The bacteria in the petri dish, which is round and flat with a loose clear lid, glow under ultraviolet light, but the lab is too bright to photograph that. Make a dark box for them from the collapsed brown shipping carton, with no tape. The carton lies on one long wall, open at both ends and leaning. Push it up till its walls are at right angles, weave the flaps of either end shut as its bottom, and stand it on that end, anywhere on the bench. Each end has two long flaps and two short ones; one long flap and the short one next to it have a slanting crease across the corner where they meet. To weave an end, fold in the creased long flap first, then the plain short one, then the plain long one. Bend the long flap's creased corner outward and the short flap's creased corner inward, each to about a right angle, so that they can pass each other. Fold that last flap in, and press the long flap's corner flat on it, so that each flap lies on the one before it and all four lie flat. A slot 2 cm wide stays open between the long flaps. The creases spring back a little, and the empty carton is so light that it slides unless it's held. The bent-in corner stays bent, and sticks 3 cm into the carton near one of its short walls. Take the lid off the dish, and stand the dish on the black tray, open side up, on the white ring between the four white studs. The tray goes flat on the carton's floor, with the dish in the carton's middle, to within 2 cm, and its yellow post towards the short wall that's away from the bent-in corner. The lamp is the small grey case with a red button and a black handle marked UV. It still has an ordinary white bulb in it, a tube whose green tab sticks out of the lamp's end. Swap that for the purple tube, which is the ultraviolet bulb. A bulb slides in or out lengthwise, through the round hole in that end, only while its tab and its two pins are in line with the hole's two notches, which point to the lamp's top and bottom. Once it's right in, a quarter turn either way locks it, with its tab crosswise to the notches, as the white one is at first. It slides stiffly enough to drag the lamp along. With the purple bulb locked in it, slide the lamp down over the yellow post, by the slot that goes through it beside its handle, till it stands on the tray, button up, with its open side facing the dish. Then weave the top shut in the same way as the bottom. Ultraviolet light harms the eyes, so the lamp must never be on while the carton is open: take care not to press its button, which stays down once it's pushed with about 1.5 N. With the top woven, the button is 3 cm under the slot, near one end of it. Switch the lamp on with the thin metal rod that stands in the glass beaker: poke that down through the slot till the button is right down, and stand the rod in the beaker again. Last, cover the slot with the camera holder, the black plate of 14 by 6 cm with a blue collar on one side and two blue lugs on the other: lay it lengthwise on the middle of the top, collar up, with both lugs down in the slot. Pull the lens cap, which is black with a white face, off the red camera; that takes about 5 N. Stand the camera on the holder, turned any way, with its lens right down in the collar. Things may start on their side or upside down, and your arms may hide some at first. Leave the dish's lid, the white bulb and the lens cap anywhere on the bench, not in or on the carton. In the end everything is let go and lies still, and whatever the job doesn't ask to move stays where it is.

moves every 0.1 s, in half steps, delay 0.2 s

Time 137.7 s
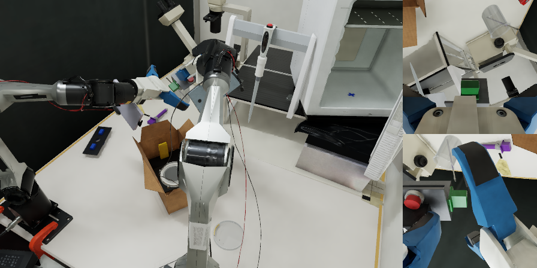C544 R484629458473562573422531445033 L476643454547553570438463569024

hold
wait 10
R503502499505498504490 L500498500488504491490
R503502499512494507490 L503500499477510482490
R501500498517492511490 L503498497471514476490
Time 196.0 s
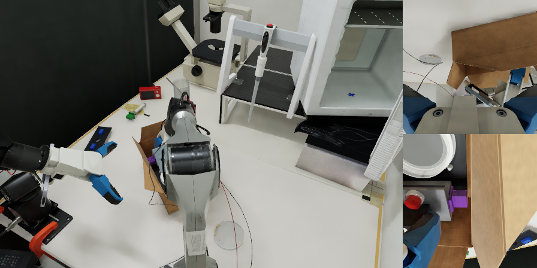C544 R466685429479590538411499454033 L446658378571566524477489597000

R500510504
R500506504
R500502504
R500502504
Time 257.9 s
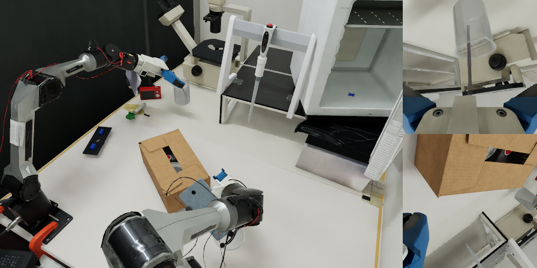C544 R513676389488569571436440548000 L476666510570559540458488590005

L495516509
L496520509
L496522509
L495518509
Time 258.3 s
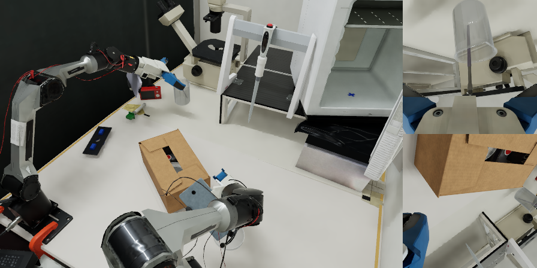C544 R513676389488569571436440548000 L477668510570558541458488590005

L493512506
L493506506
L493502506
L493502506
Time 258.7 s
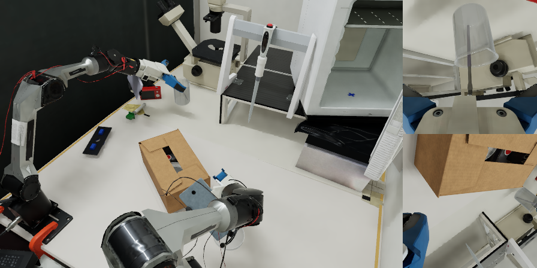C544 R513676389488569571436440548000 L477671510570559540458488590005

L493502506
L493502506
L497502503
hold
hold
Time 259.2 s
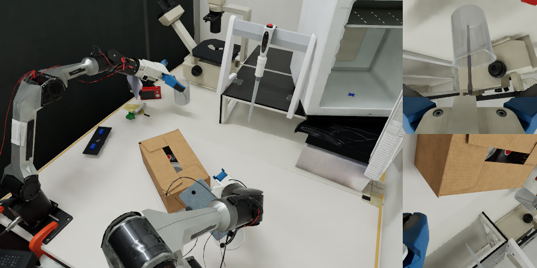C544 R513676389488569571436440548000 L476671511570559541457488590005

hold
L500500500500500500532
L500500500500500500532
L500500500500500500522
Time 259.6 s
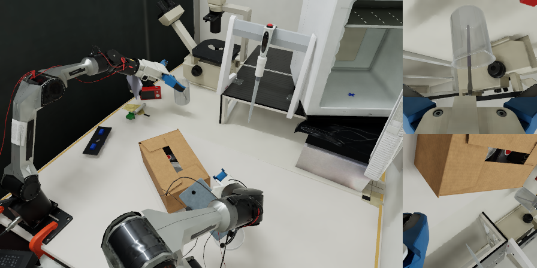C544 R513676389488569571436440548000 L476671511570559541457488590009

hold
hold
hold
hold
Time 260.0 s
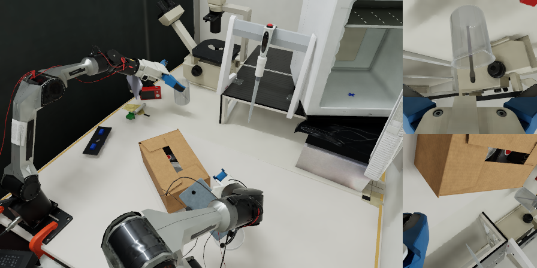C544 R513676389488569571436440548000 L476671511570558541457488589035

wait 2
L483486489
L466472476
L440448462494490500500
L422424451490480498500
L423428445485476499500
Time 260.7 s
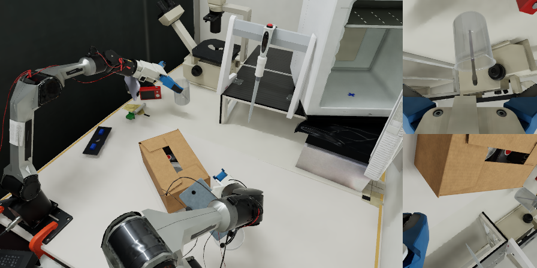C544 R513676389488569571436440548000 L473671509569560541457489589035

L425444443485476501500
L435464445485478501500
L440488438482480502500
L442506433481480504500
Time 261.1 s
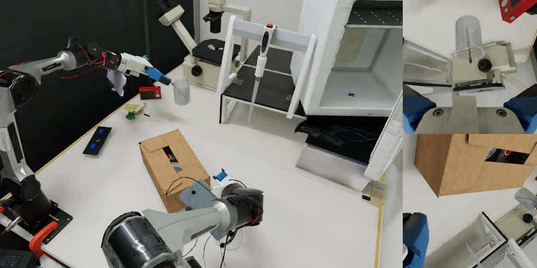C544 R513676389488569571436440548000 L460658502564561547444495583035

L442514433481480505500
L442522433481480505540
L442526435481480505540
L442530435483480506531
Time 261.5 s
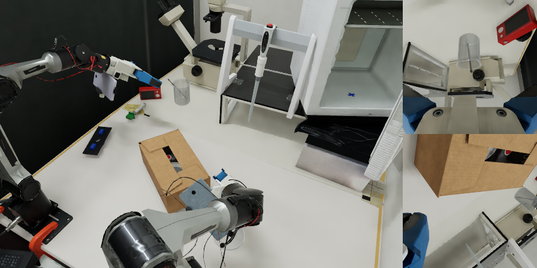C544 R513676389488569571436440548000 L450659492557567548434502575043

L443534435483480506512
L443536437484478507500
L442536439484478507500
L441538441486478508500
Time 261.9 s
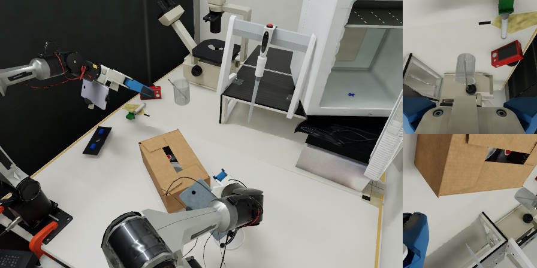C544 R513676389488569571436440548000 L441664482549573548425508566081

L439538442488478508500
L441538443488478508500
L438540444490478509500
L437540446493478508500
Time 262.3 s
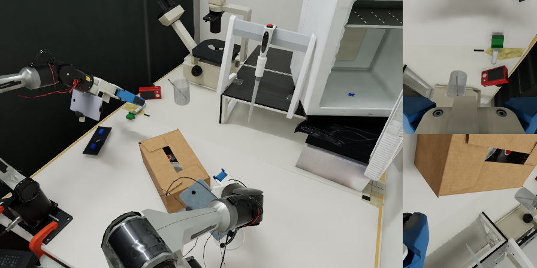C544 R513676389488569571436440548000 L431670473541578547417511554081

L437540448493480508500
L436540450495480509500
L436542450496480509500
L435542451496480509500
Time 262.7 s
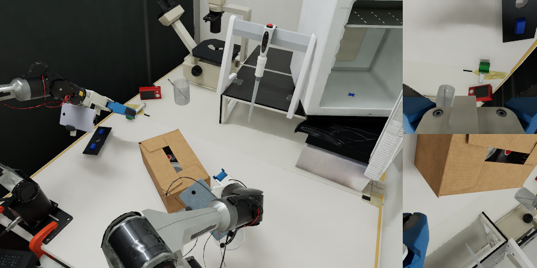C544 R513676389488569571436440548000 L422677464532582548410510543081

L434542453499480508500
L434542455499480508500
L436540460502482507500
L452526473502488507500
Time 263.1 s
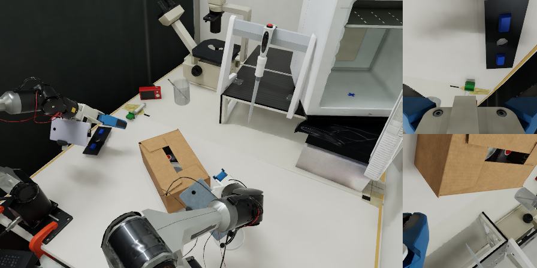C544 R513676389488569571436440548000 L412684455524584549406508532081

L459520480504492506500
L464516482505494504500
L464518482505494504500
L471514487505494504500
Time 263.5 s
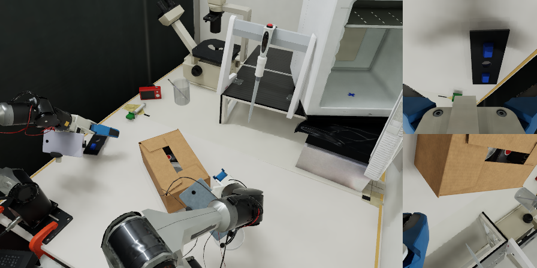C544 R513676389488569571436440548000 L405689450519584550404507525081

L478508491505496504500
L481504493503496503500
L481504495
L479506494502498505500
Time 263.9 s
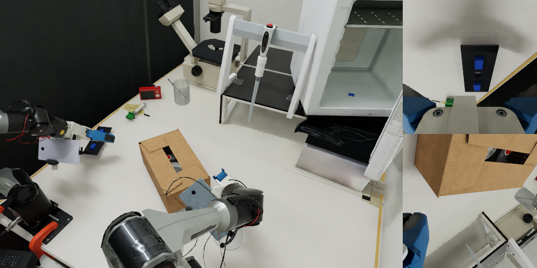C544 R513676389488569571436440548000 L401692447517584552403506522081

L477508493504498506500
L479506494504498506500
L482504497504498506500
L485500501502498505500
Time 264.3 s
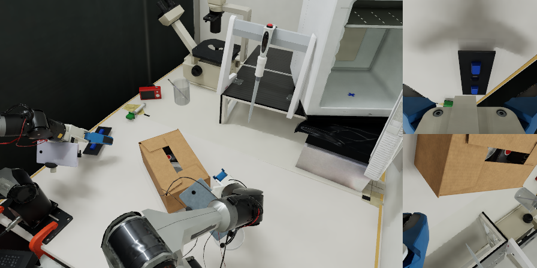C544 R513676389488569571436440548000 L400694445517584552402506521081

L488498504
L488496504
L490496505
L490496505
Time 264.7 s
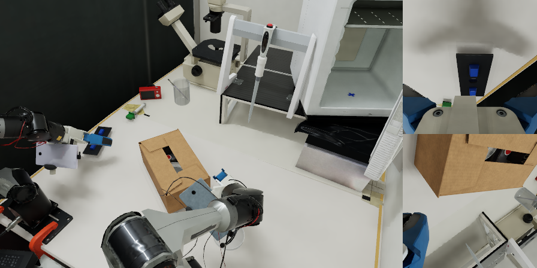C544 R513676389488569571436440548000 L399694444516584552402506520081

L492496505
L494496504
L499496504
hold
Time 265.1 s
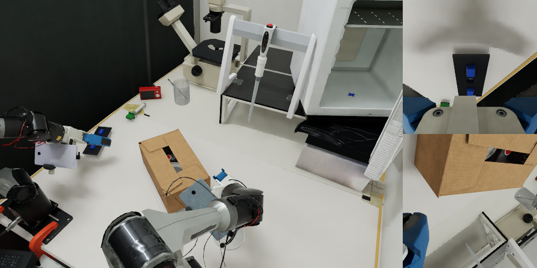C544 R513676389488569571436440548000 L398694445514584553402504520081

hold
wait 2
L502512505
L503528508
L505536508
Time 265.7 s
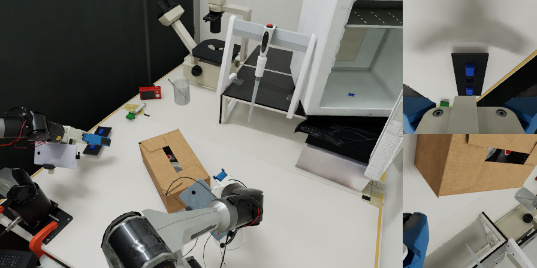C544 R513676389488569571436440548000 L397694445514584553402504520081

L506542507
L507538503
L506528500
L507524498
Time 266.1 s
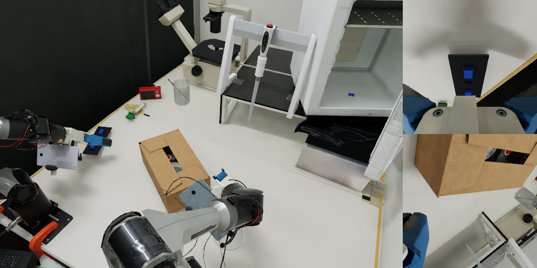C544 R513676389488569571436440548000 L397697447514583555402503520081

L505526498
L503528497
L503530497
L503530497
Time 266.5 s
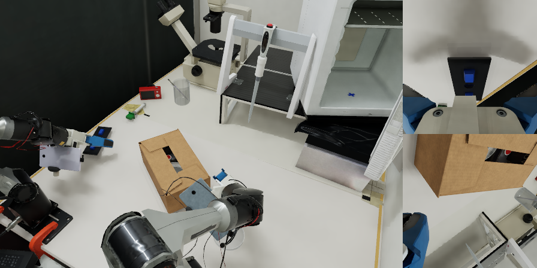C544 R513676389488569571436440548000 L398700448514582555402504520081

L504524495498502499490
L503518493496502499490
L501516492496502499495
L502514490
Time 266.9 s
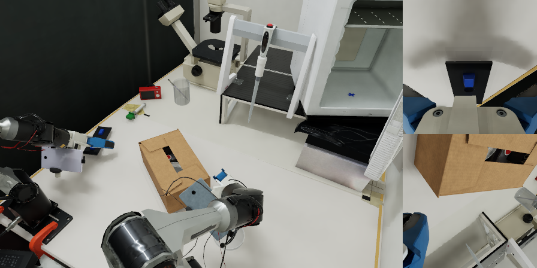C544 R513676389488569571436440548000 L398702449514582556402504520074

L502516488
L502516490
L501512492496500500490
L501506496497500501490
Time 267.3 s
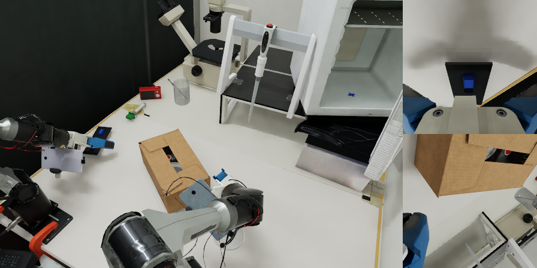C544 R513676389488569571436440548000 L398702449515582555402504520072

L501502498500500500495
hold
hold
hold
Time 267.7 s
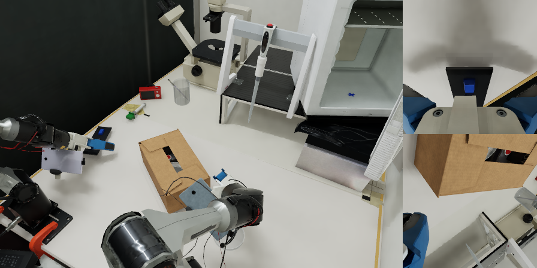C544 R513676389488569571436440548000 L398704448515583554402504520063

L500500500500500500489
L500500500500500500489
L500500500500500500495
hold
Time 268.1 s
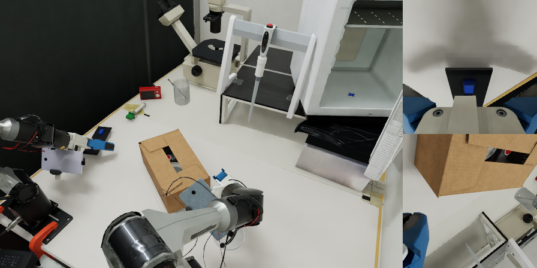C544 R513676389488569571436440548000 L398704448515583554402504520056

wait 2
L500500500500500500488
L500500500500500500488
L500500500500500500488
hold
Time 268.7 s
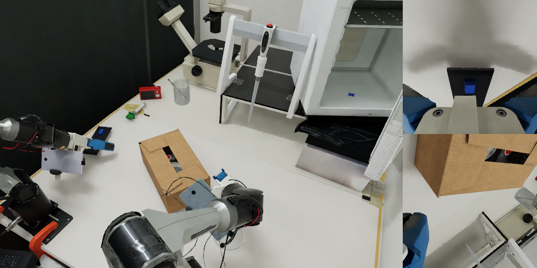C544 R513676389488569571436440548000 L398704448515583554402504520054

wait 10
R497474501508508501500 L502480501
R497446503516514502500 L502458501
R493428506522518504500 L506446502501492487490
R491422507525520507500 L507436505502484473490
R484424513523514513540 L512434507502478462490
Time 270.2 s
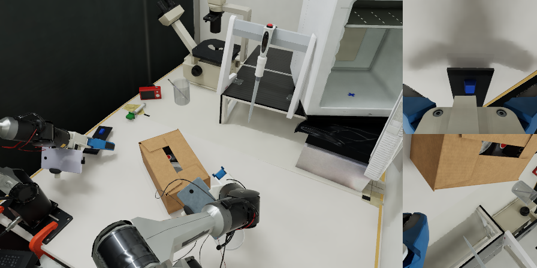C544 R513670389492566575437438547000 L399702448515583553402505520054

R478426517520510516540 L516430508503476458490
R467436530513500522540 L524428509502478456490
R458438542511494528537 L528424506503480454490
R448452553504488534523 L538422502501484453490
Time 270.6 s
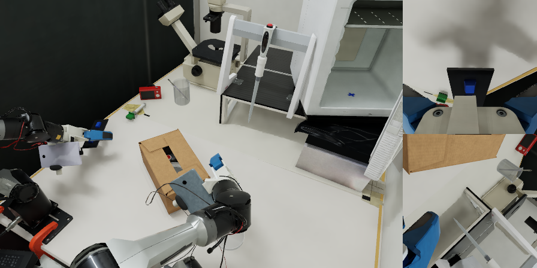C544 R511659390494556583445429544037 L400693448523580555403522509054

R444466558500486539509 L546420498500486451490
R442474557496484539500 L555420496498490450490
R444474558494486538500 L561420491497492447490
R442470555494486538500 L567418487497494447490
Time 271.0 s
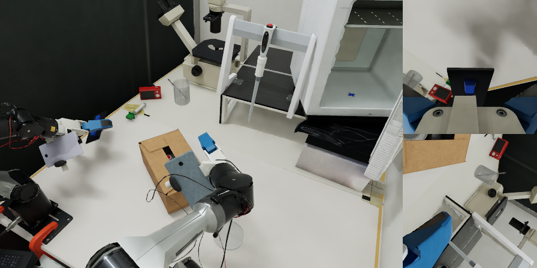C544 R503652398480552583454420539067 L405684447536574556411545498054

R442468555494486538500 L572416487495496447490
R441466554495488536500 L573412488495496447490
R441464554493488534500 L573408488494498448490
R441464552493488534500 L573406488492498448490
